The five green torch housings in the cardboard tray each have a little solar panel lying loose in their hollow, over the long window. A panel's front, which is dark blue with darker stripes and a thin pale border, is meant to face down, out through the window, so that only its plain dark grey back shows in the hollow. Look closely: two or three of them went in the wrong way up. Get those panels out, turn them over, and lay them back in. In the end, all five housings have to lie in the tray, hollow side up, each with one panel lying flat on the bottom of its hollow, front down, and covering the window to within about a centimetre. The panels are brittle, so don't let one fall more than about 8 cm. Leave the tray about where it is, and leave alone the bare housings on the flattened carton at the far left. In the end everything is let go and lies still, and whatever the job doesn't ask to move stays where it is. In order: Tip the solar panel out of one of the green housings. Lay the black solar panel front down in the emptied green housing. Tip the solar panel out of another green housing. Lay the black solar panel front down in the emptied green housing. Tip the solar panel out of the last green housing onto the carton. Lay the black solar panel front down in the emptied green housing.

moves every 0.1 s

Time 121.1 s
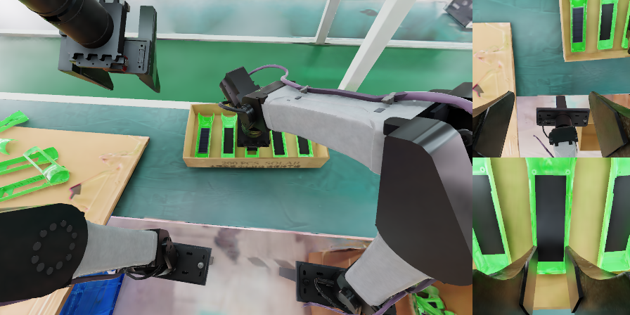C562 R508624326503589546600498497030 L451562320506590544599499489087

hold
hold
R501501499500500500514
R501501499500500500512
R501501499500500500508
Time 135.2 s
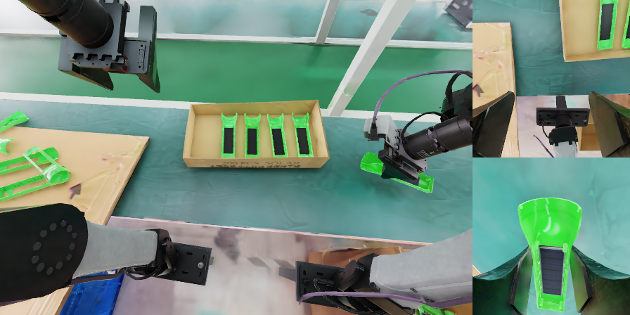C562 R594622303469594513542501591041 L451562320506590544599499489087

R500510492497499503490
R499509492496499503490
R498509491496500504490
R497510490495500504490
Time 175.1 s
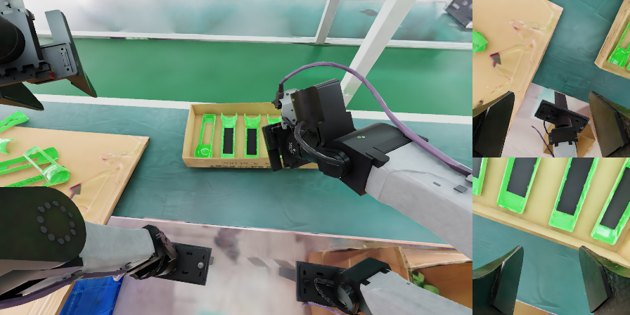C562 R528609309479577560594499533064 L422562312487590543595499530087

R549485489509492496500
R546487490510490496500
R544490491510490495500
R545493491511489495500
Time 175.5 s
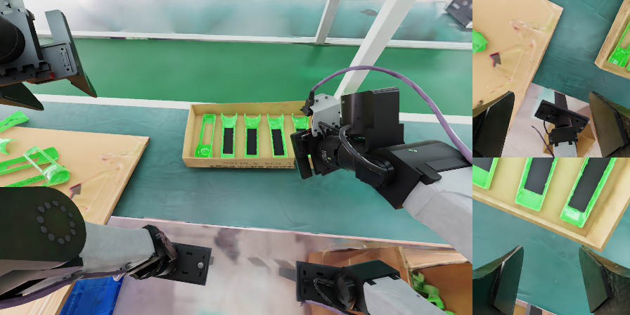C562 R543610306478576561592496539064 L422562312487590543595499530087

R544493491511489495500
R543492492512489495500
R542492493512489494500
R542493493512488493500
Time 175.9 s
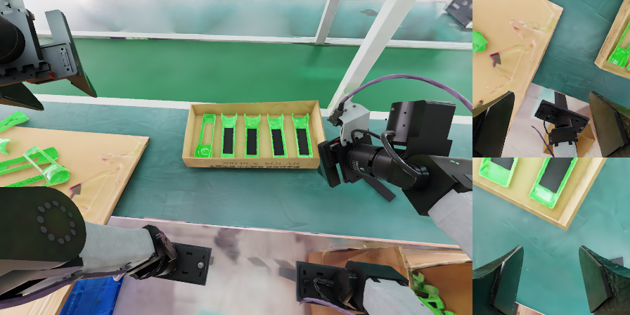C562 R557611303476575562590492544064 L422562312487590543595499530087

R537493494512489493500
R537494493512489493500
R538496493511489493500
R535497493510490494500
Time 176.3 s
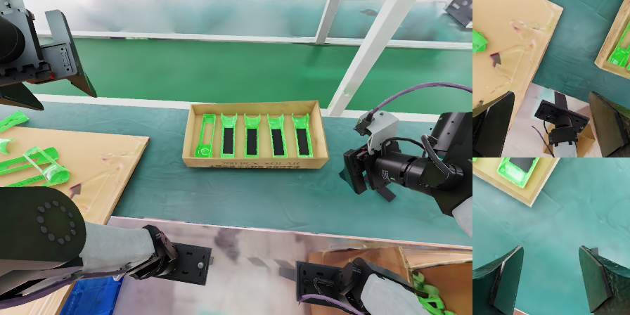C562 R570612301476572565587486548064 L422562312487590543595499530087

R535499493509490493500
R536497494510490493500
R534493496510491492500
R537491497510491492500
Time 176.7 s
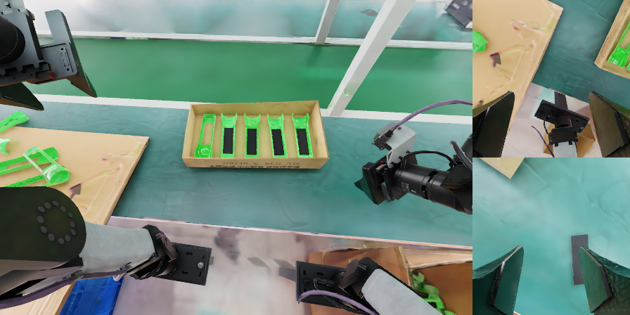C562 R579617297473572564584485552064 L422562312487590543595499530087

R540488498511490491500
R538488498511492491500
R538491495510492492500
R537493493509492494500
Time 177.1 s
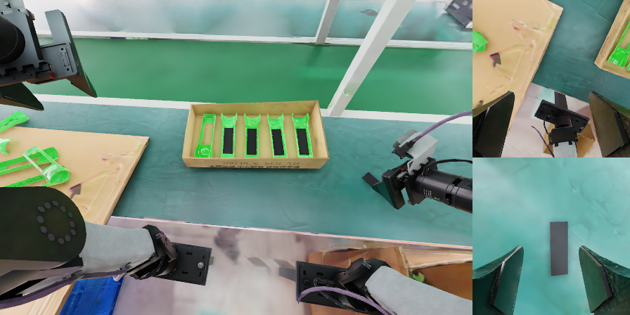C562 R592619296471569566579479557064 L422562312487590543595499530087

R536493494508493494500
R532496493507494496500
R525497492506495498500
R523498491505497500500
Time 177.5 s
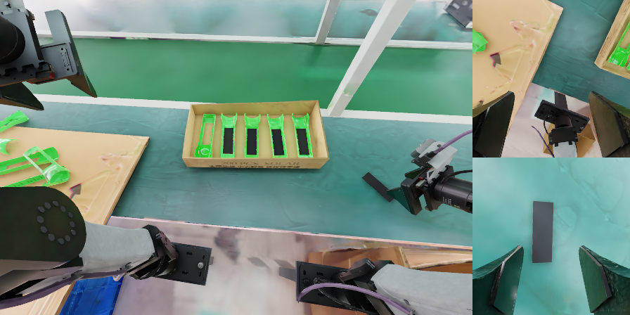C562 R602623293468568566577478560064 L422562312487590543595499530087

R516495493504498500500
R507495494503499501500
R502495495501500503500
R501497494500502504500
